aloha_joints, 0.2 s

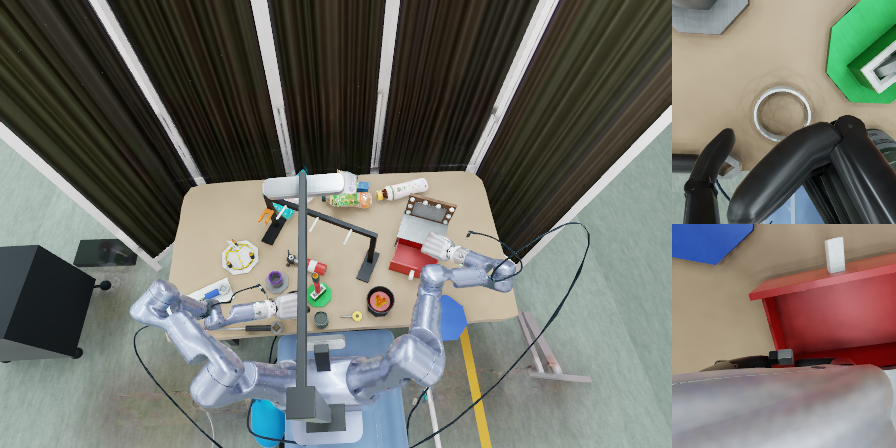R joints 62 -98 -123 -64 -20 114 29, 404 -412 122, 5 -18 -98, 56 82 -12, 18, tips -9 95 125, -24 106 148, -27 73 96, -43 81 86, -57 79 69. L joints -52 -72 6 -102 111 43 46, 261 102 59, 0 0 -100, -1 -100 0, 75, tips 27 71 139, 43 134 148, 37 72 85, 53 78 76, 67 77 62. Camera -114 -38 1331, 48 -2 -88, -6 -100 -1
[-0.902, -1.258, 0.113, -1.775, 1.946, 0.746, 0.803, 0.76, 0.027, 0.071, 0.139, 0.043, 0.134, 0.148, 0.037, 0.072, 0.085, 0.053, 0.078, 0.076, 0.067, 0.077, 0.062, 1.074, -1.706, -2.139, -1.125, -0.343, 1.994, 0.513, 0.18, -0.009, 0.095, 0.125, -0.024, 0.106, 0.148, -0.027, 0.073, 0.096, -0.043, 0.081, 0.086, -0.057, 0.079, 0.069]

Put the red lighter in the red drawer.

[-0.902, -1.258, 0.113, -1.775, 1.946, 0.746, 0.803, 0.75, 0.027, 0.071, 0.139, 0.043, 0.134, 0.148, 0.037, 0.072, 0.085, 0.053, 0.078, 0.076, 0.067, 0.077, 0.062, 1.103, -1.703, -2.152, -1.111, -0.365, 2.004, 0.543, 0.00, -0.009, 0.095, 0.125, -0.024, 0.106, 0.148, -0.027, 0.073, 0.096, -0.043, 0.081, 0.086, -0.057, 0.079, 0.069]
